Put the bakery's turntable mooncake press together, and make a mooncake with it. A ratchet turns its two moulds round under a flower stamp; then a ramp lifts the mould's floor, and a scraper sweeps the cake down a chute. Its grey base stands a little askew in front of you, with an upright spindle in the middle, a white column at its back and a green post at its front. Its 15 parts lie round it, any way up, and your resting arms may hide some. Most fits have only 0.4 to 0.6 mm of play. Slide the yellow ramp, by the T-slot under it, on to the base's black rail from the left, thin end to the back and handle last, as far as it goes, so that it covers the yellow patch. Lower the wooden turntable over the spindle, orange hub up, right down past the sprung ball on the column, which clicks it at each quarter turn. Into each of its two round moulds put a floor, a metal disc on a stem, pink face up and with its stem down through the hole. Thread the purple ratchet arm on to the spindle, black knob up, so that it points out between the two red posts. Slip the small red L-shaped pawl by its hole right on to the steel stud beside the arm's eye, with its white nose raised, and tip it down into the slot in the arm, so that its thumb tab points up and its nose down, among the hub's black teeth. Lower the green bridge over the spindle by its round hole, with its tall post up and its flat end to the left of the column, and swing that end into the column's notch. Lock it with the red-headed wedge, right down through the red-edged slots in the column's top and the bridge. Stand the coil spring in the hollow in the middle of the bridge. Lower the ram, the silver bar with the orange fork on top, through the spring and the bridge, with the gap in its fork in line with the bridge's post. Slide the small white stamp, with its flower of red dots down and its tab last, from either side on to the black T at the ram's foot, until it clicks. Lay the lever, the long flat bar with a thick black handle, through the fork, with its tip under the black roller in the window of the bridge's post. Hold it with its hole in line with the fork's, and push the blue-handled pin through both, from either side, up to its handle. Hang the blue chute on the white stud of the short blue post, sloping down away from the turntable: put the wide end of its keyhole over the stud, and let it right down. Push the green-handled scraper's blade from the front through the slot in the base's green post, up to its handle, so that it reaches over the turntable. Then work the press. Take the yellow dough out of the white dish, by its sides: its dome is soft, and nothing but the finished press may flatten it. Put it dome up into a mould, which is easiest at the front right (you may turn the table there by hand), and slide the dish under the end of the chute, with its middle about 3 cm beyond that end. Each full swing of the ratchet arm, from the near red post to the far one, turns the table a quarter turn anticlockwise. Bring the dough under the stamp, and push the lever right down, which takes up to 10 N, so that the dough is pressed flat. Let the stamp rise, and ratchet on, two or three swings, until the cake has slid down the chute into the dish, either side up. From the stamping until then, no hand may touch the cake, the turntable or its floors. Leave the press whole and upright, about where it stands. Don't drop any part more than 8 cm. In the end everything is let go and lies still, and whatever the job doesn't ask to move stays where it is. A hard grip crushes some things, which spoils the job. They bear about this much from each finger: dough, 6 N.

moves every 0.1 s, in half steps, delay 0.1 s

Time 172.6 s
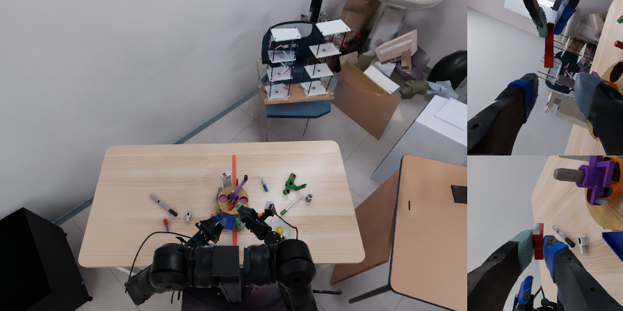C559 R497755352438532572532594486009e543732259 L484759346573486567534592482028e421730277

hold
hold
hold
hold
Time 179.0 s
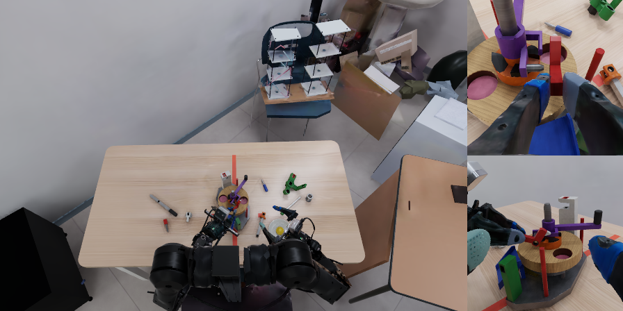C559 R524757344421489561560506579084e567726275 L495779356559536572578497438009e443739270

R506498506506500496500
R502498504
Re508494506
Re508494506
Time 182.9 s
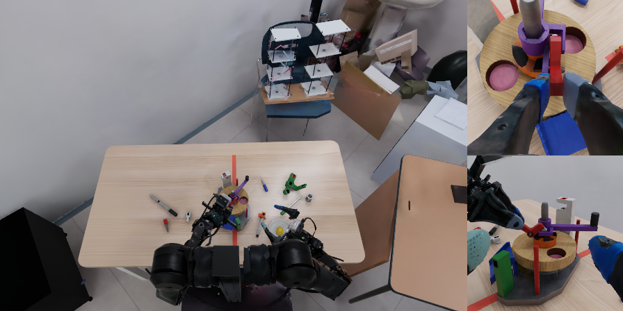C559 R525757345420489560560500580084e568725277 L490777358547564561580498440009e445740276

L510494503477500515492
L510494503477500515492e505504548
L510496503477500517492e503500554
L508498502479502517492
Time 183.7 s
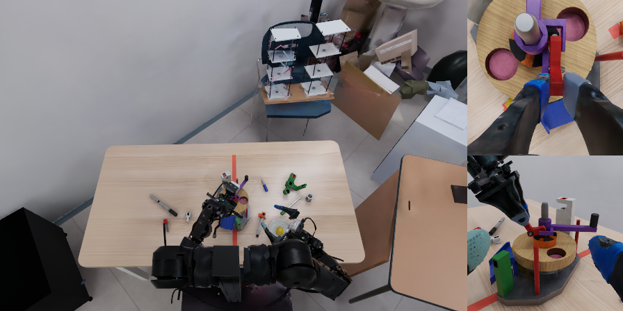C559 R525757345420489560560500580084e568725277 L491775358531587539581498441009e450741292

L504500498
L506500498
L506500498
hold
hold
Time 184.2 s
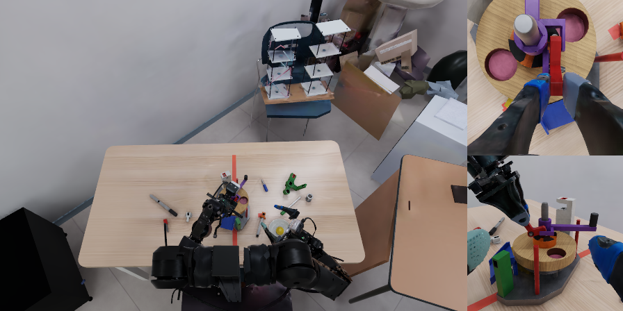C559 R525757345420489560560500580084e568725277 L491775358531587539581498442009e449741293

L502500498500502498515
L502500498500502498515
L500500498500500500511
hold
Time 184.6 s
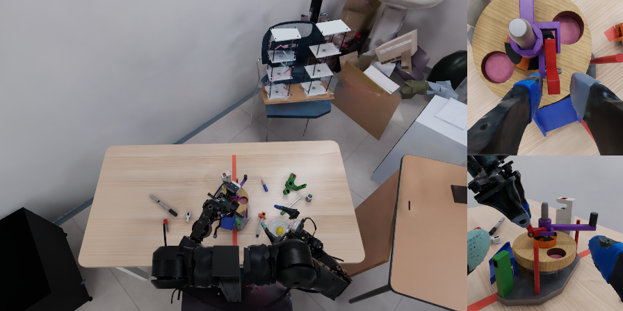C559 R525757345420489560560500580084e568725277 L492775358532586539581497441021e449741293

hold
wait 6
R509510513486508501500 L489476487
R521520523474518502500 L481452475
R525524523470522504493 L471446476511504489507
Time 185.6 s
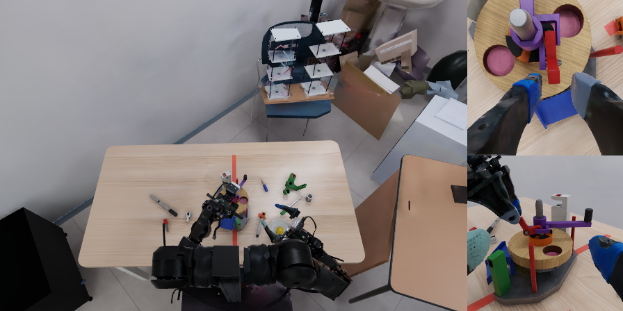C559 R526758347423492564564505577084e568725277 L490772356531587538580498441022e447741291

R523528521468522504493 L465454480519508477507e429488454
R521526521468520504493e512488495 L455474481523510477512e419480437
R519524519468520504500e514486497 L459484486527510476509
R521528519468518500494 L461490484526510473512
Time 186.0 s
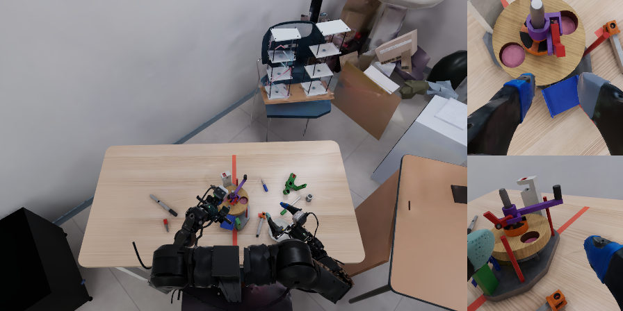C559 R532764354435506576575523562076e569724275 L484765353546575548576495435034e436738283

R523526521470520502495 L459492484524510473509
R523526521470522502494 L459492486524510473512
R523524521470522502500 L457496485521510475508
R523524521470520502494 L457498483521510475512
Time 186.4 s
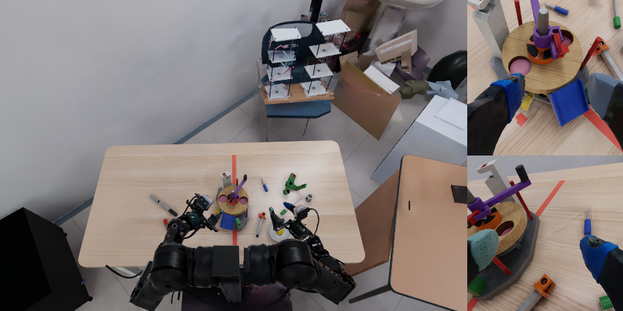C559 R537770359447523582583537543069e570723274 L478762351564553556569494428050e426732271

R523524521470520502495e508494506 L457496485521508475509
R523522523470522502494 L457498485521508475512e456462497
R520520527470520502500 L457496487522510473509e453464511
R520518529472520504494 L457502483519512477512
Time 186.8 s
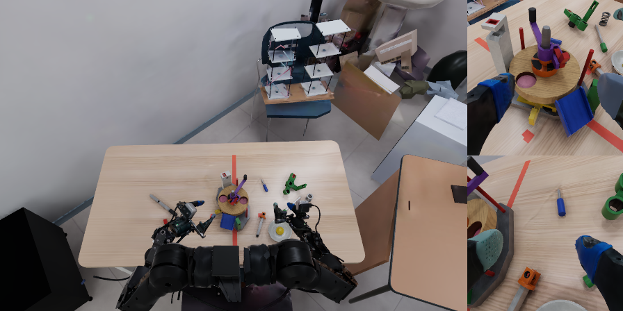C559 R543776363460542582587546519062e570723275 L471758349576527558562495421065e420726267

R522516531474522504495 L461500484519510475509
R520514533474522504494 L459494488524508473512
R516516533474520504500 L459496488524510473508e482494539
R518514535474520504489 L474502495511506485500e476488537
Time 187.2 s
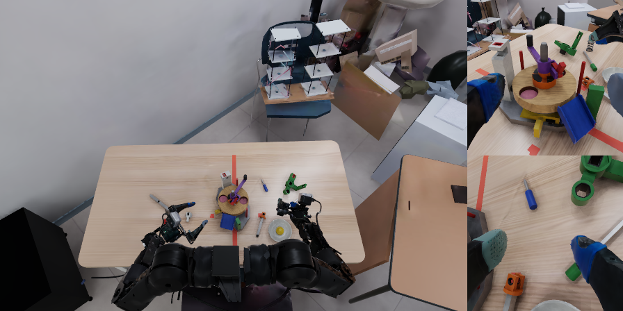C559 R548782368472559576587549495055e569724279 L464756346584501554554499416081e417724270

R520516535472522504490e468530528 L488508501
R520514533474522504494e464532530
R512512533480522507500 L500498502
R507510524486514503500 L500498502e483484515
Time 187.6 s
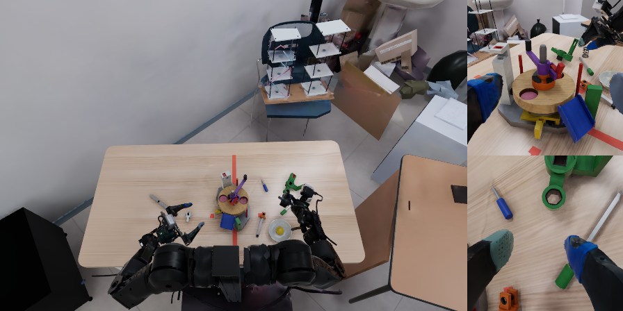C559 R554786373481573566584547472045e565728284 L462757345585498552552499415082e414723274

R503508522492508502500 Le479480519
R499512516494504502500
R497512512494504502500e477514517
R497512512494504502500e475514515
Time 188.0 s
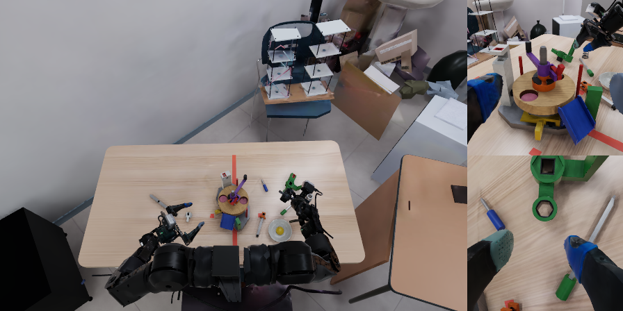C559 R555789376485577562582545464045e563730290 L462757345585497552552499415082e412721276

R495512514496506504500 Le485482517
R497512512496504502500 Le483480519
R499510510496502502500
R498506506
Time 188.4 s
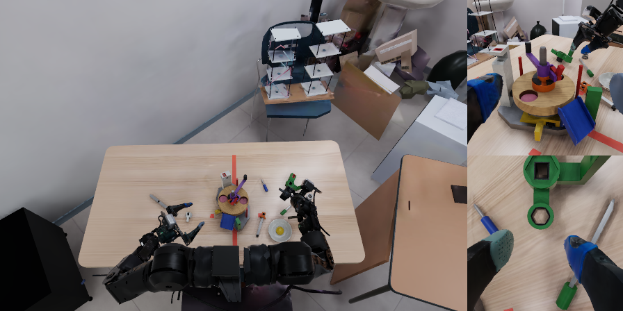C559 R556791378486579560580545460045e560731292 L463757345585497552552499414082e410719278

R496502504
R494502500
R494502498
R494502498
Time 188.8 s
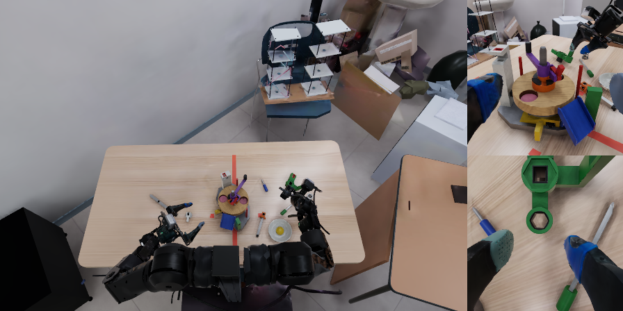C559 R556791379486579559580545459045e559731293 L463757345585497552552499415082e410719278

R494504498
R496504498
hold
hold
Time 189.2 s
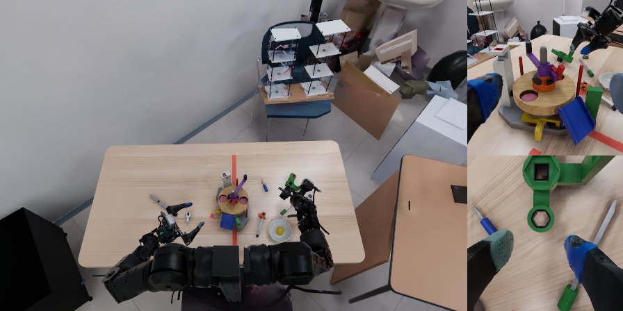C559 R556791379486579559580545459045e559731294 L462757345585497552552499415082e410719278

hold
R498512508
R497522514
R497516516500500498500
R499508520
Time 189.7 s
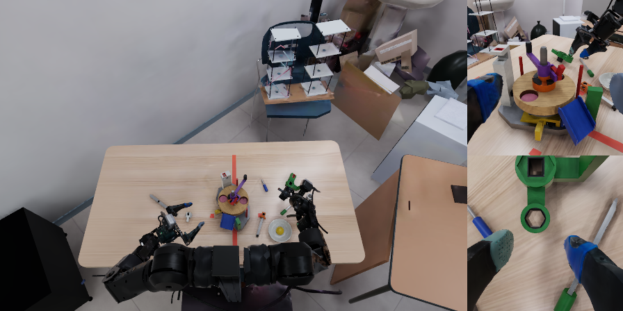C559 R555795379486581558580544459045e558732296 L462757345585497552552499415082e410719278

R497508520
R497508518
R497506514
R499504514
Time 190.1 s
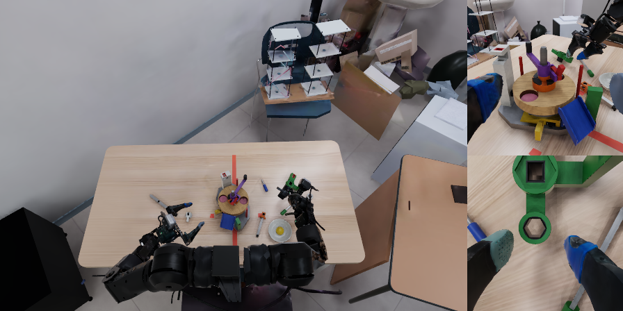C559 R555797382486581558580543459045e556732299 L462757345585497552552499415082e410719278

R499506514
R499504514
R499502512
R499498510
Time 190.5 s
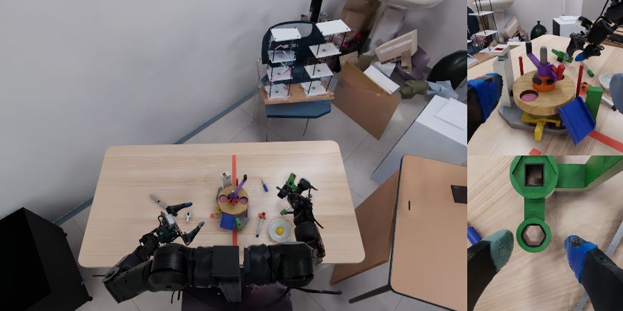C559 R555799383486581558580543459045e554732302 L462757345585497552552499415082e410719278

R500498508502500500469
R500498506502500500469
R502496504502500500482
R502496504502500500488
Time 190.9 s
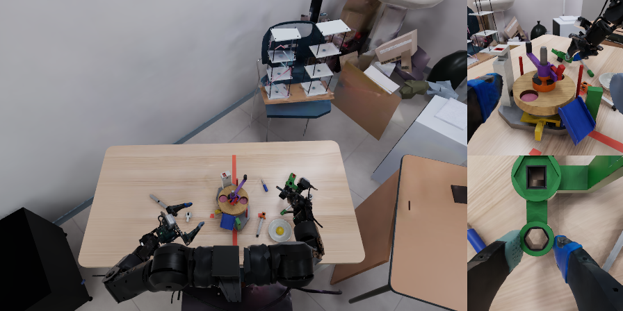C559 R555799384486580558580543459026e554732302 L462757345585497552552499415082e410719278

R502496504502500500488
R502496504502500500488
R502498502
R502498502
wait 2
R494464500500498498490
R488430497500494498490
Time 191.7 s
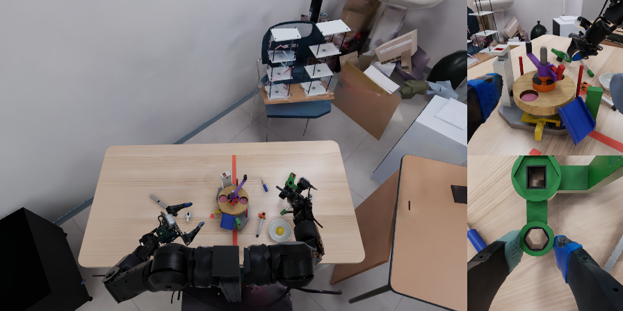C559 R554798384486581558580543459026e555732302 L462757345585497552552499415082e410719278

R466414494504478492490
R453420483503466486490
R439428476501460484490
R441428479501462484490
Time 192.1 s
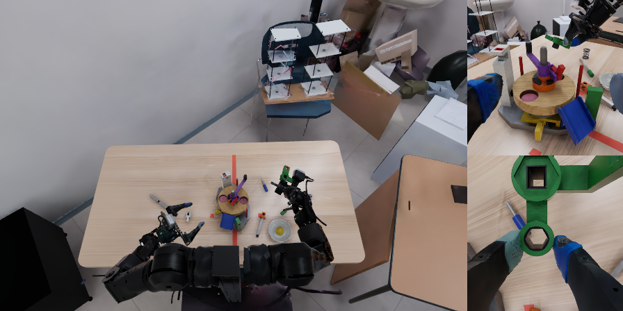C559 R546782383481580557588540474026e560730297 L462757345585497552552499415082e410719278

R443434483501462484490
R441438485503462484490
R440438491505462486490
R438442490505462486490
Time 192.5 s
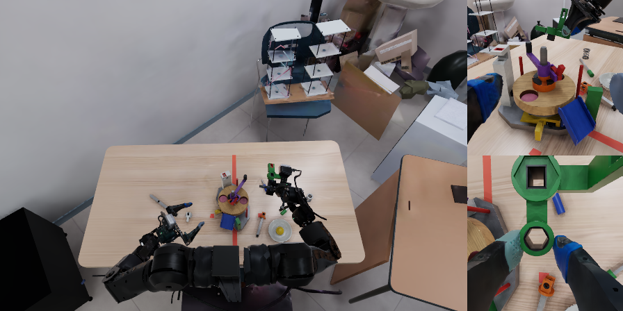C559 R533770379474582551595530499026e565726298 L462757345585497552552499415082e410719278

R440448491505462484490
R436452490505462486490
R464470498502478492490
R462476498504478492490
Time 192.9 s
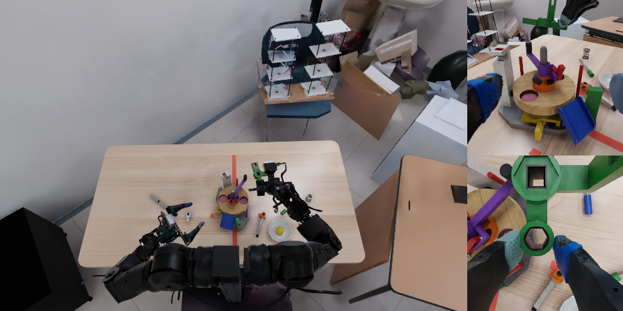C559 R521761377470584545595521524026e565724303 L462757345585497552552499415082e410719278

R446476491503468488490
R429476486503460488490
R428474492505462488490
R430484492505462486490
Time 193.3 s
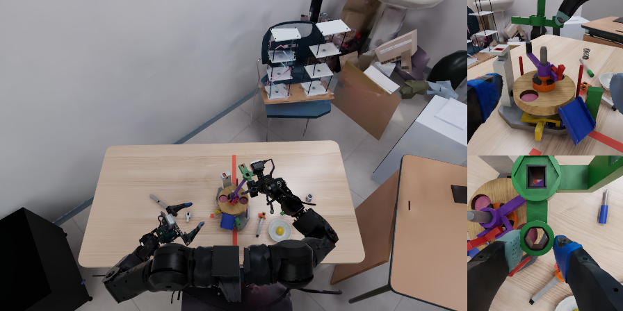C559 R511758374468586539589513544026e563723309 L462757345585497552552499415082e410719278

R432490492505462488490
R456494495502478494490
R466496496502482494490
R468500494502482492490
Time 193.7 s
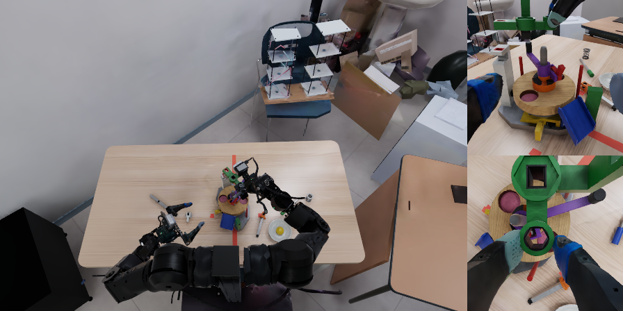C559 R500756373466588534578505563026e558722315 L462757345585497552552499415082e410719278

R464502492500482494490
R470500496500484494490
R480498499500490496490
R488504499
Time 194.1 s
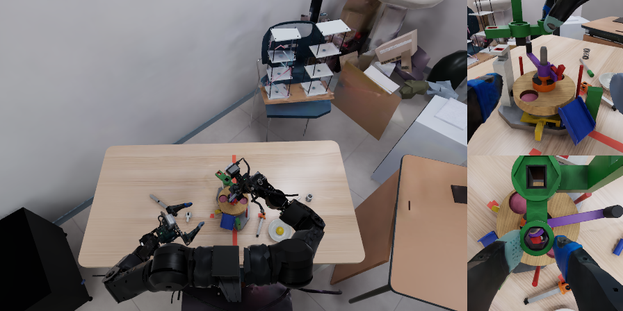C559 R494756371467589531570502571026e555722318 L462757345585497552552499415082e410719278

R492510498500496498490
R492516498e502494506
R490516497500496500490e502494506
R494514500500496498490
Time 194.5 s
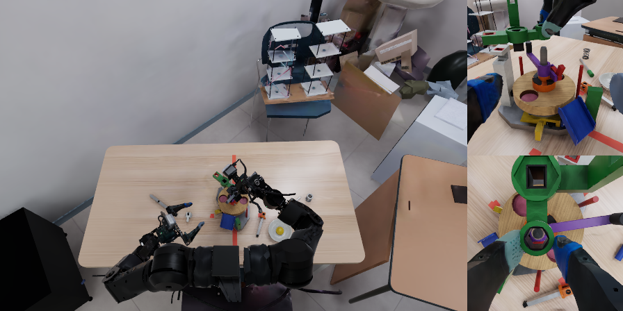C559 R492759371466589530568501574026e554722319 L462757345585497552552499415082e410719278

R500508500
R500504498
hold
hold
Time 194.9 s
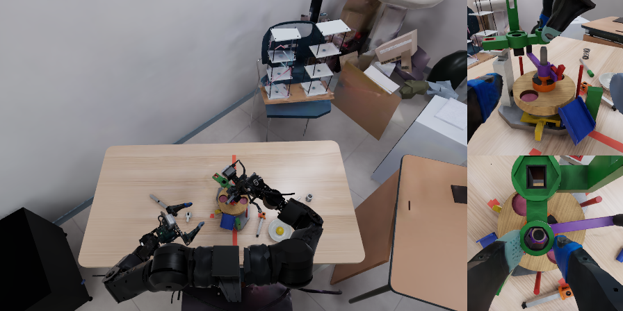C559 R492760371467590530567500574026e554721319 L462757345585497552552499415082e410719278

hold
R500506500
R502512500
R504514498
R504516496
R502520496
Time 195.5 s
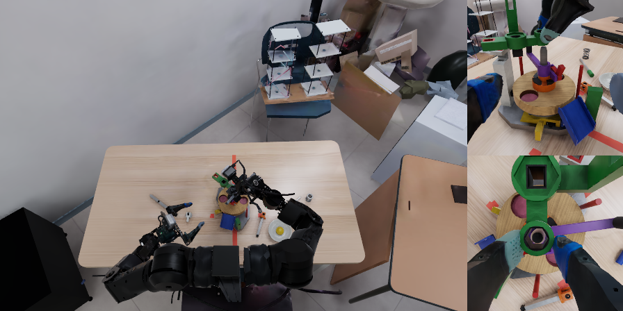C559 R492761372466589530567500574026e554721319 L462757345585497552552499415082e410719278

R500518496
R500516494
R500518496
R500518496
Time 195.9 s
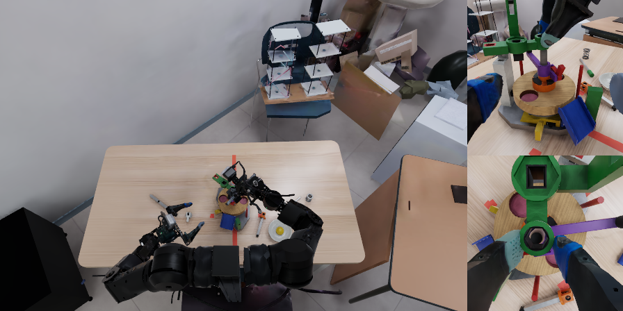C559 R492763371467589530567500574026e554722318 L462757345585497552552499415082e410719278

R500500500
R500500500500500500490
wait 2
R502494498
R506486496500504502490
R506490496
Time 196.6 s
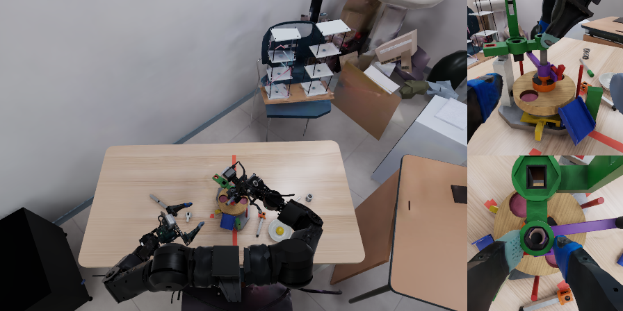C559 R492762371467589530567500575026e554722318 L462757345585497552552499415082e410719278

R506496498
R504500498
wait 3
R500506496
R498512496
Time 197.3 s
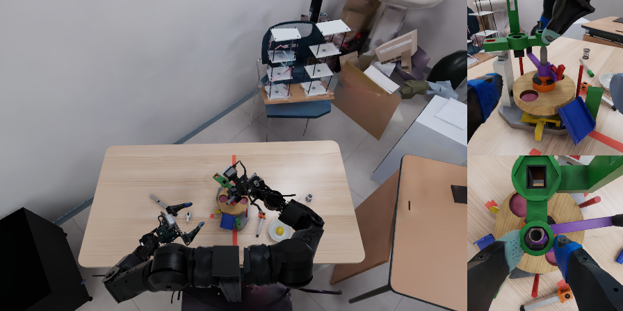C559 R492761371466589531568500574026e555722318 L462757345585497552552499415082e410719278

R496518496
R496516496498498500490
R498516496
R496514498
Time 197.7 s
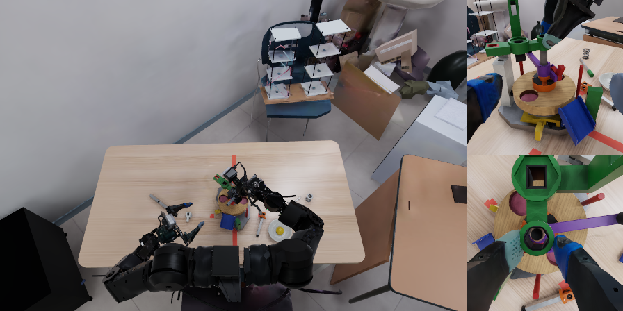C559 R492763371466589531568500573026e555722318 L462757345585497552552499415082e410719278

R496516498
R496518498
R498518498
R498516496
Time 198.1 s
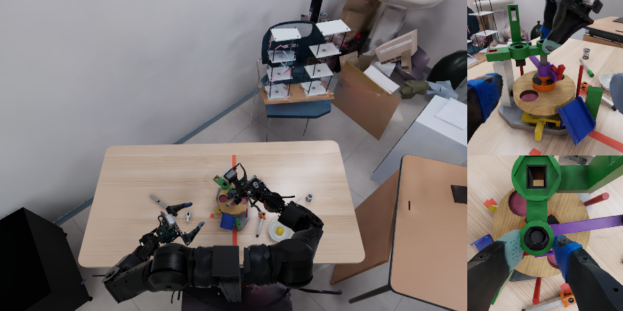C559 R492766371466589530568501574026e554723317 L462757345585497552552499415082e410719278

R496516496
R496518498
R496516498
R496516498
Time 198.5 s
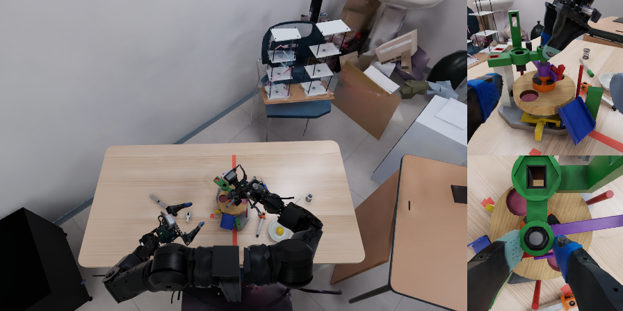C559 R492768371466589530568501573026e554723317 L462757345585497552552499415082e410719278

R496518496
R498516496
R496510496
R496506498
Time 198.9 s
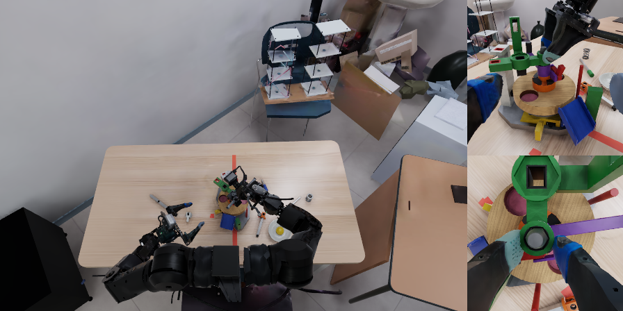C559 R492770371466589530568501573026e554724316 L462757345585497552552499415082e410719278

R496504498
R496504498
R498504498
R498502498
R498502498
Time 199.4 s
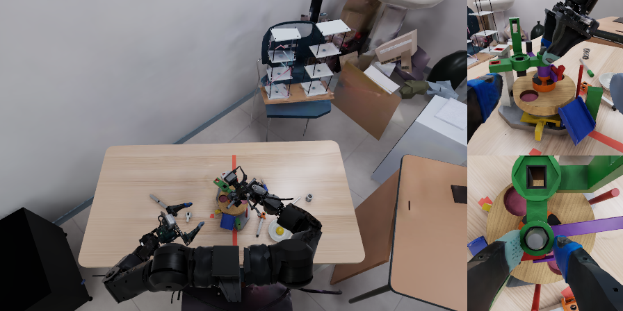C559 R492771371466589530568501574026e553724316 L462757345585497552552499415082e410719278

R498502498
R498502498
R498502498
hold
R500502498500512500490
R502500500500522500490
R500500498500526500490
R500500498498526500490
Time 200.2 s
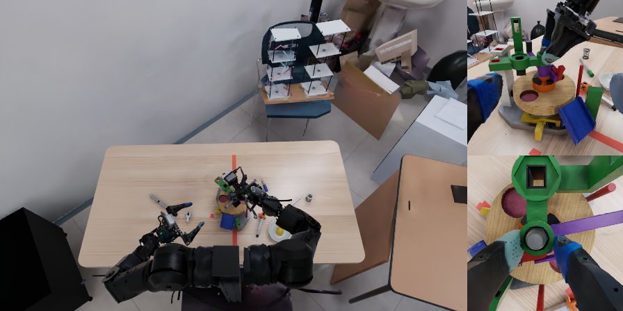C559 R492771371469589534574500567026e553725315 L462757345585497552552499415082e410719278

R500500498498526500490
R500500498500526500490
R500500498500524500490
R500500498500524500490
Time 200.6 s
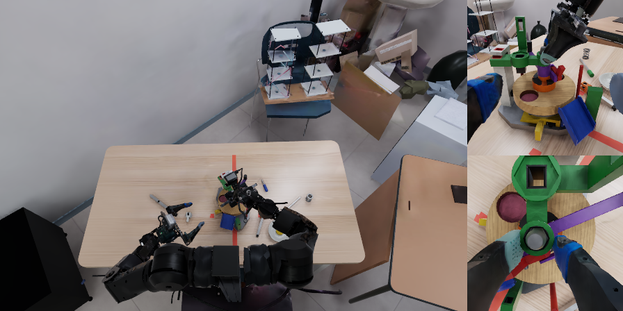C559 R493771371476589539585500552026e550727315 L462757345585497552552499415082e410719278

R500502498500526500490
R500502498498526500490e473520484
R500502498498514500490e481516485
R500504496498506502490
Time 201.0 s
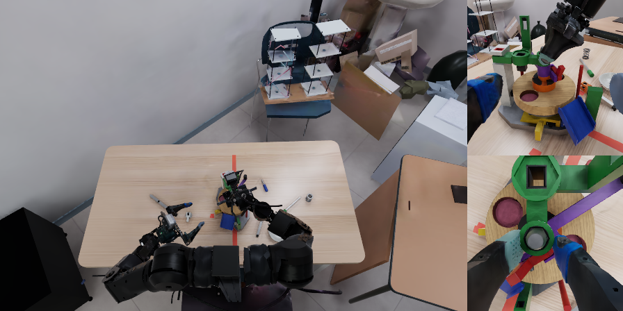C559 R493771371483589542592500538026e546729313 L462757345585497552552499415082e410719278

R502502498
hold
hold
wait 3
R502502500498502502515
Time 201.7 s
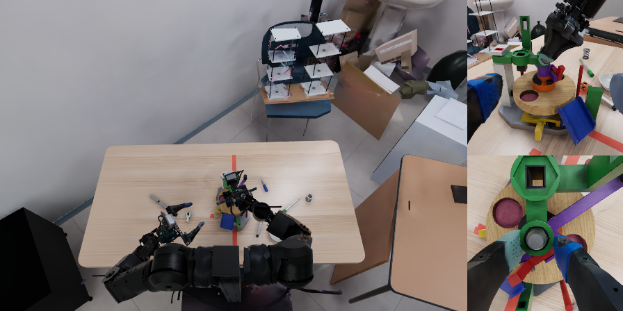C559 R493771371483589542593500537026e546730313 L462757345585497552552499415082e410719278

R502502500498502502515
R504502498498502500511
hold
hold
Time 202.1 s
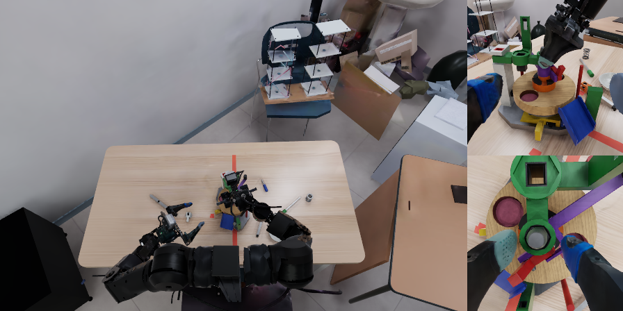C559 R493771371483589542593501537039e546730312 L462757345585497552552499415082e410718278

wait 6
R505476488 L486516497490486503496
R509454477 L470530496482472507500
R517446475514494509500 L467538488477470509491
R527450476523490513500e547510443 L469536490480470507493
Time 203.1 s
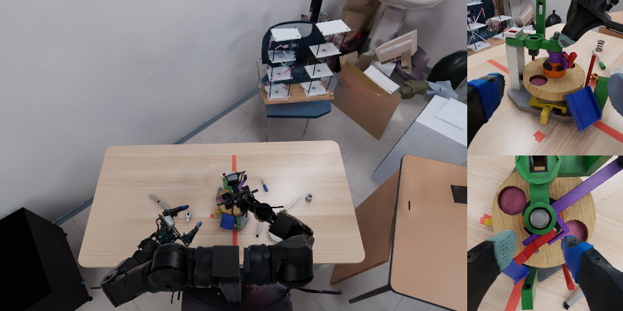C559 R494766367482589542593502536040e549730311 L458761345578505563563494423078e409717275

R538476472523490515509e553514417 L469536490480470507491
R534496470523488519509 L467536490478470507494
R536504468521486519509 L467534490478470507491
R540504468521488517505 L466534492479470509494
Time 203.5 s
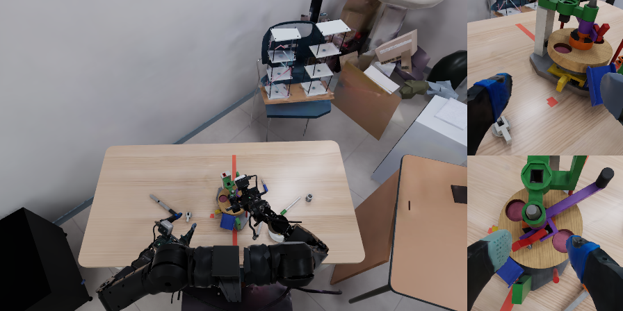C559 R499758365466575557589506545049e559730298 L450769343561520577579487440066e409714270

R542504470523488515507 L468534492479470509491
R540506468521486517506 L466534492480468507494
R540506468521486517508 L469534490480468505491
R540506470521488515505 L469536490480468507494
